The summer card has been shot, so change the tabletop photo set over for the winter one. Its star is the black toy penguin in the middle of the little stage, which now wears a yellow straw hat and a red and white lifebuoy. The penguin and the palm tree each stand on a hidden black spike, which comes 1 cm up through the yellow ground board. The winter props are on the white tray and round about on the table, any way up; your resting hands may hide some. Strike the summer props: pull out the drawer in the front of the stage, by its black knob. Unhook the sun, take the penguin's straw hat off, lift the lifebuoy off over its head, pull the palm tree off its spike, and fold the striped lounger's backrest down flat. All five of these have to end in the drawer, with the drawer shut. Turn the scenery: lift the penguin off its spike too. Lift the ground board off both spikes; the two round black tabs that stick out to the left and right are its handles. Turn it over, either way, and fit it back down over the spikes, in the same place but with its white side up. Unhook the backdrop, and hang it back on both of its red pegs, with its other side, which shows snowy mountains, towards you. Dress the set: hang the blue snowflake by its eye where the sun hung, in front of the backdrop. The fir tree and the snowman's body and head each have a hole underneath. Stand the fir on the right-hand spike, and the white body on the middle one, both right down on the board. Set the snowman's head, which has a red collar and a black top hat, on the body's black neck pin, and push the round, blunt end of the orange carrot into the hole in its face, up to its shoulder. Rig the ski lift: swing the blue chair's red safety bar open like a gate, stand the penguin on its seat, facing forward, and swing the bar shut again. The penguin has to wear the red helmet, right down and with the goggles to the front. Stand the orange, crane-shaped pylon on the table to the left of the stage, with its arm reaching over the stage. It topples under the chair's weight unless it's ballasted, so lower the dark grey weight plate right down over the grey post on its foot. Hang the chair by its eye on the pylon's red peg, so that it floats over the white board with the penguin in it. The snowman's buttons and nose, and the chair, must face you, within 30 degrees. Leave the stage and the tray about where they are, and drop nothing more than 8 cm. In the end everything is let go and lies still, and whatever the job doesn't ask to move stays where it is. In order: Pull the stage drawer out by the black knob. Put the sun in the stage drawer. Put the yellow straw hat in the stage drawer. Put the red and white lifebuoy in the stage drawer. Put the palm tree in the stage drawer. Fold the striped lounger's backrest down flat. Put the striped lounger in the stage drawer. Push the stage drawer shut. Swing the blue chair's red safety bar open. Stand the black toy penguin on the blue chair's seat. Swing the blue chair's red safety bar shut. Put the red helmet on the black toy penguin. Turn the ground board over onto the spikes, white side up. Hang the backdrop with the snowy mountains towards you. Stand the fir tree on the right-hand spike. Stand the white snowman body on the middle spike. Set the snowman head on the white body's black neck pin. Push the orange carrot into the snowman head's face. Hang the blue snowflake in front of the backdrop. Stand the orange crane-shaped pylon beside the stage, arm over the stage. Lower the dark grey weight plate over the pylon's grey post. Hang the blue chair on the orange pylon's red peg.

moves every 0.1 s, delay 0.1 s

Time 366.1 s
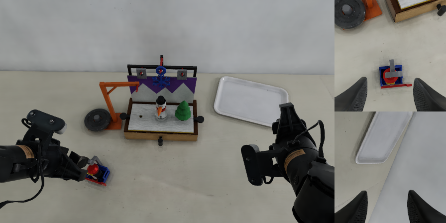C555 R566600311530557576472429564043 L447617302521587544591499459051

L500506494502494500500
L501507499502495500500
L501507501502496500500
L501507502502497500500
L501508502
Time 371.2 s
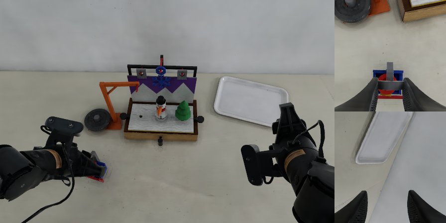C555 R566600311530557576472429564043 L451624307512588547596502472027

L524482521503492498490
L527481521502490499490
L530479523502489498490
L531478526502489498490
L532478528502489498490
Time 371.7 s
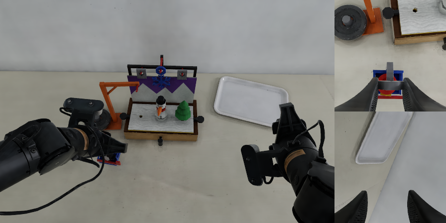C555 R566600311530557576472429564043 L462619316506587549599501484027

L530479526501490498490
L527481530502492499490
L524483532502493499490
L521485532502494499490
L515487522502496499490
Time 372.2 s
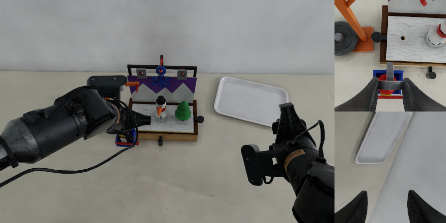C555 R566600311530557576472429564043 L472615327501587549600501496027

L512488519501497499490
L511489518
L511489518502498498490
L509490515502499498490
L507490513
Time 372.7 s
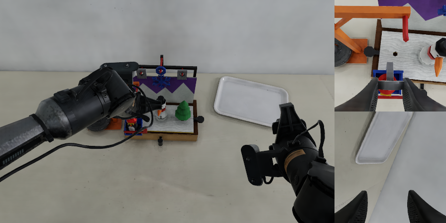C555 R566600311530557576472429564043 L477613336497587550600502501027

L505490511501499498490
L505490510
L505490510
L504490510
L504489509
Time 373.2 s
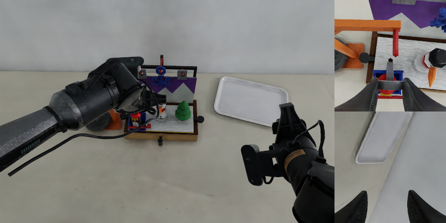C555 R566600311530557576472429564043 L480613339497587549600502502027

L503490506
L502490503
L502491502
L502491502
L502490502
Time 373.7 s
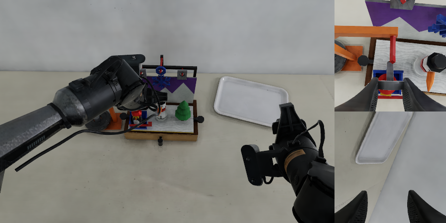C555 R566600311530557576472429564043 L480613341497587549600502502027

L501492502
L500494501
L500495500
L500495500
L500496500
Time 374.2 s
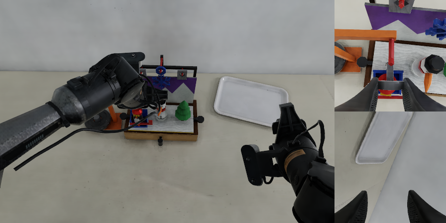C555 R566600311530557576472429564043 L481612341498587550600501502027

L500498500
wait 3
L500499502500499499490
L500497505501500497490
L500497507
L500498509
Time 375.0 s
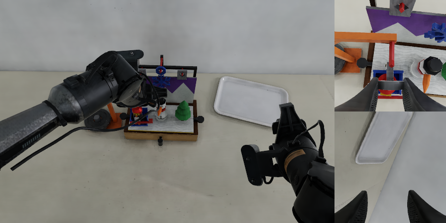C555 R566600311530557576472429564043 L480610342499587550600500503027

L502499509
L503501506
L503504504
L503505503
L503505503
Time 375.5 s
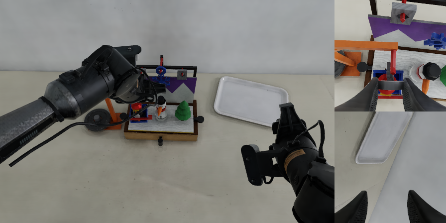C555 R566600311530557576472429564043 L480609344500586551600498503027

L502504502
L502503502
L502502502
hold
hold
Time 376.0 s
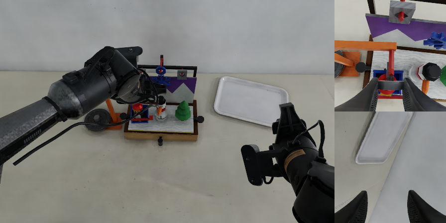C555 R566600311530557576472429564043 L480610344501586551600498502027

hold
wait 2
L499499502
L499499505
L499500507
L499501507
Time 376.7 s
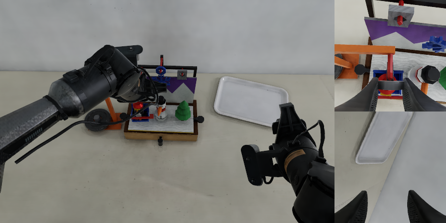C555 R566600311530557576472429564043 L481609345501586551600497502027

L499502504
L498503504
L498503505
L498502504
L498503504
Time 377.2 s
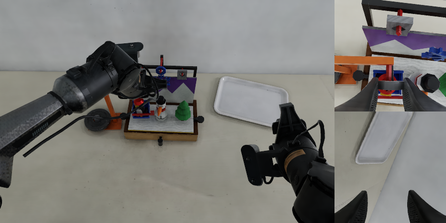C555 R566600311530557576472429564043 L481610348502586552600497502027

L498503504
L497505502
L497507501
L498506499
L499504498
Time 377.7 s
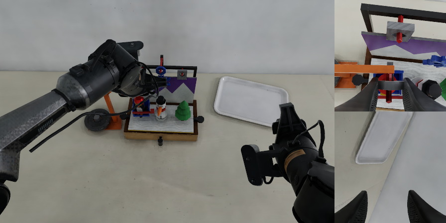C555 R566600311530557576472429564043 L481611351502586552600497502027

L499503498
L499502498
L499502498
L499502498
L499502498
L499502498
L499502498
L499502498
L498501499
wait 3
R500500500500500500540 L500500499500500500516
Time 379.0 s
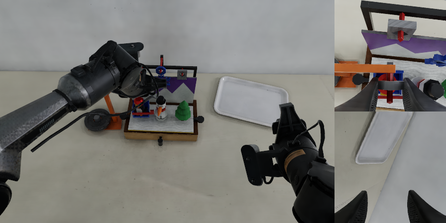C555 R566600311530557576472429564043 L481612350501586551600497502027

R500500500500501500540 L500500499500500500516
R500500500500500500540 L500500499500500500513
R499500501500500500522
R499500501500500500509
hold
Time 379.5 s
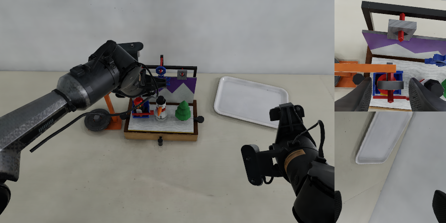C555 R566600311530557576472429564099 L481611350501586551600497502041

hold
hold
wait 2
L500490495
L500481489
L500476481
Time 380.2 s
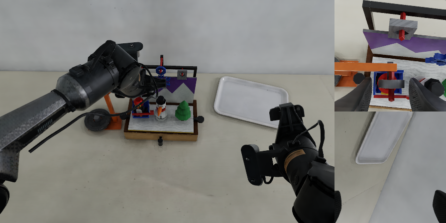C555 R566600311530557576472429564099 L480610350501586551600497502041

L501475475
L503483468
L503491466
L502496469
L501499480
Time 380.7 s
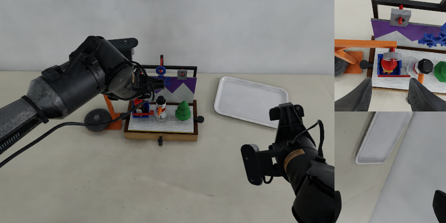C555 R566600311530557576472429564099 L480602340502586552600497502041

L501499484499499501540
L501499485499499501540
L501499484500499501540
L501499485500499501524
L501499488500500500511
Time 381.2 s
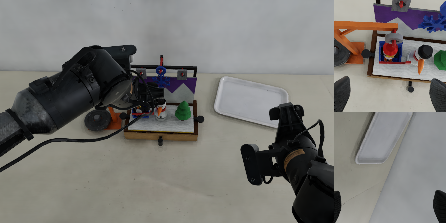C555 R566600311530557576472429564099 L479601333501586551600497502092

L502499489
L502499490
L503499489
L503500492
L503500495
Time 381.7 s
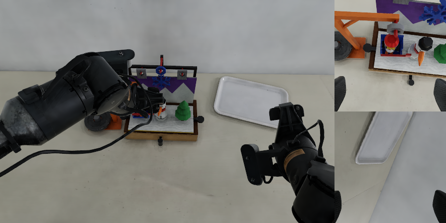C555 R566600311530557576472429564099 L479600329501586551600497502098

L502500497
L502500498
L502500499
L502500499
L502500499
hold
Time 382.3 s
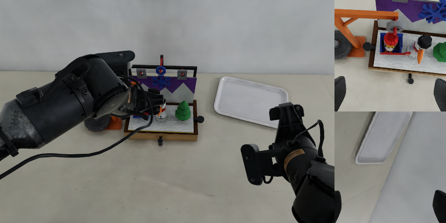C555 R566600311530557576472429564099 L479600328501586551600497502098

hold
hold
hold
hold
hold
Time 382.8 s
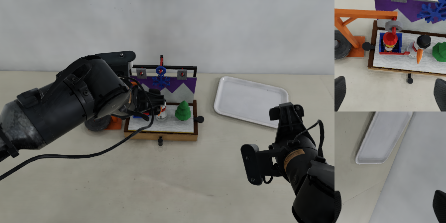C555 R566600311530557576472429564099 L480600328501586552600497502098

hold
hold
hold
hold
hold
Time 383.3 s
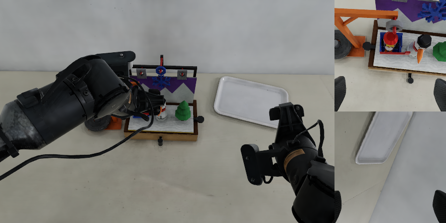C555 R566600311530557576472429564099 L479600328501586551600497502098

hold
hold
hold
hold
hold
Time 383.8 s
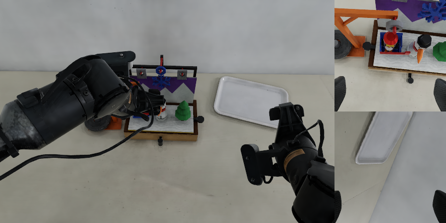C555 R566600311530557576472429564099 L479600328501586551600497502098

done
